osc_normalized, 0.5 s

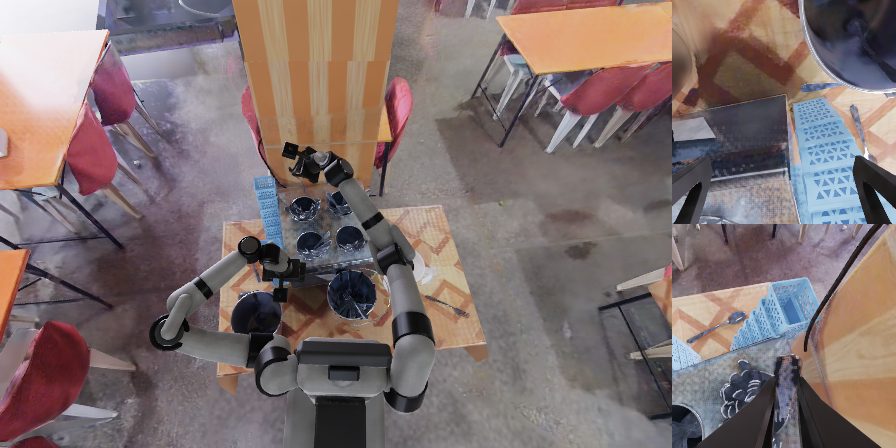R 599 167 470, 20 66 -72, 98 -14 15, 14. L 307 188 268, 1 1 -100, -2 100 1, 89. Camera -121 23 1398, 50 0 -87, 4 -100 2

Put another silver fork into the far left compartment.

[0.009, 0.052, -0.162, 0.067, 0.093, -0.030, 0.84, 0.000, 0.000, 0.000, 0.000, 0.000, 0.000, -0.99]
